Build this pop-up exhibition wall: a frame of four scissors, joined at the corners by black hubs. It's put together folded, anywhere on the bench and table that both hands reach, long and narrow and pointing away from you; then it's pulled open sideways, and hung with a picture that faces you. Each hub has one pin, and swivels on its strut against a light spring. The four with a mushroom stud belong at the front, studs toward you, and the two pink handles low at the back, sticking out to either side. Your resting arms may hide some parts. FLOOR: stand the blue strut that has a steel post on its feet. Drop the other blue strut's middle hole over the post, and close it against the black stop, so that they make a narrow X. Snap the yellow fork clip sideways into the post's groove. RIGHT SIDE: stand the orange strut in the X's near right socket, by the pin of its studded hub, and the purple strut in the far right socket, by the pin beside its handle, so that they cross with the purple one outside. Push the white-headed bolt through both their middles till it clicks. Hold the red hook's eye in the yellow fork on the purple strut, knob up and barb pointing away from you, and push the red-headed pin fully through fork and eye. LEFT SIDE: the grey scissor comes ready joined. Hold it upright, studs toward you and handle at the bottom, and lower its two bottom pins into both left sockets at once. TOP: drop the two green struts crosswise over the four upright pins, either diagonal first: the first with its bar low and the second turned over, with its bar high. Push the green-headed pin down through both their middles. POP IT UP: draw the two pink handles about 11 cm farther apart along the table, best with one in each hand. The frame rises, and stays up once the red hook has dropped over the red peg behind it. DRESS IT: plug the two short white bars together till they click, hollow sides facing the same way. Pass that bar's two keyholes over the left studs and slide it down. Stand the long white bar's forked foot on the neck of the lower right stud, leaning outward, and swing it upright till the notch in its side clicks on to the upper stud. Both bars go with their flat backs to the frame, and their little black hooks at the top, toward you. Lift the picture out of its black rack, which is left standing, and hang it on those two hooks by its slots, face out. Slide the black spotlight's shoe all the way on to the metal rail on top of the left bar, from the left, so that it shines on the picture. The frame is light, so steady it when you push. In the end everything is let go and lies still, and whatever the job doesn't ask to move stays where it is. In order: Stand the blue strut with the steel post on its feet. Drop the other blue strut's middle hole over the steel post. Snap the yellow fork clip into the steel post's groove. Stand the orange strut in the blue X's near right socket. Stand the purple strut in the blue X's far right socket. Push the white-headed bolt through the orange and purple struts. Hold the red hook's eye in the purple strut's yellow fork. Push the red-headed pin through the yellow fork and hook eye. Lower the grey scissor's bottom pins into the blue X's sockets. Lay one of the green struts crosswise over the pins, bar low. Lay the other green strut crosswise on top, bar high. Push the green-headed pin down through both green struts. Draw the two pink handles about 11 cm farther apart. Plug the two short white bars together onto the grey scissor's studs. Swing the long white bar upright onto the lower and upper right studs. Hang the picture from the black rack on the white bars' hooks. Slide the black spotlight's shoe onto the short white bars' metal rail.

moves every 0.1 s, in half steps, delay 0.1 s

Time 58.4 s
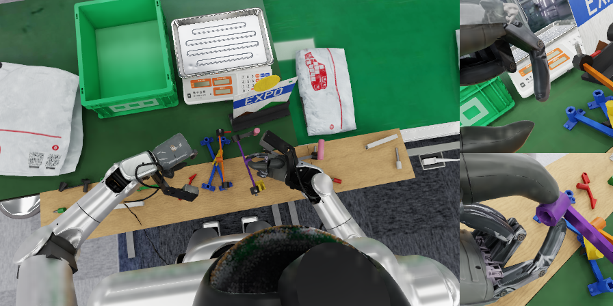C577 R517717293404502474488586550017e590696220 L469717293524596516426528438018e398670228

R468552534480524500490 L484514518
R467534526488514501490e480502530 L497506508
R472520515494508499490e500500530
R491510509
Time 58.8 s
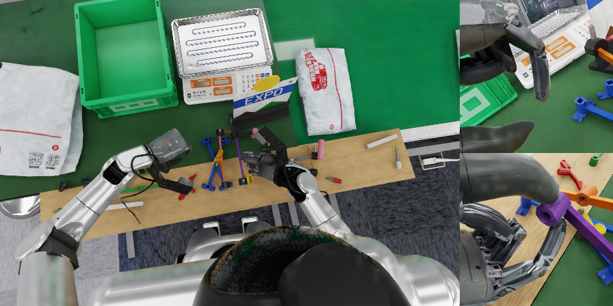C577 R511727299400500490496592538017e584696222 L465720296523596513427526437018e399670230

R498502502
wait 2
R498500500
R496500500
R490500499500498500490
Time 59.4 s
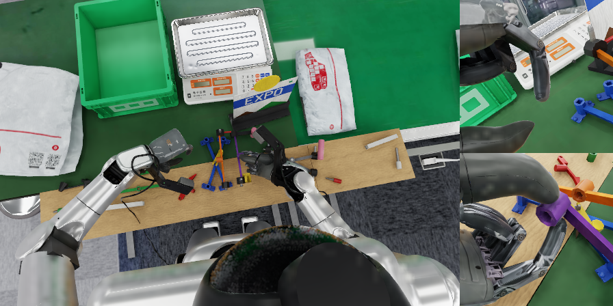C577 R511727299400500490496592538017e584696224 L466720296523596513427526437018e399670230

R486502498e512498518
R488500499e518498520
R494502501
R492502501
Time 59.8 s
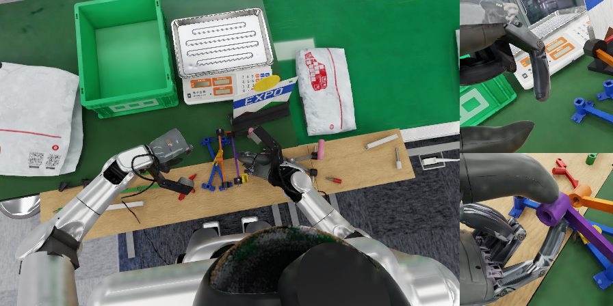C577 R509727299401500489496592538017e586696227 L466720296523596513427526437018e399670230

R488500499
R486498498e508498515
R486500498e512498520
R492502499
